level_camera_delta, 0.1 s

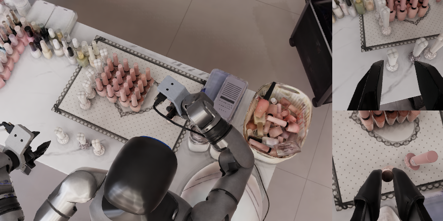R 13 1224 492, -44 84 31, 61 3 79, 12. L -318 1179 387, 50 56 67, 79 2 -61, 35. Camera 1320, 0 93 37, 100 0 0

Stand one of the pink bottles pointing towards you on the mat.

R499507500501499498488 L500500500500500500501
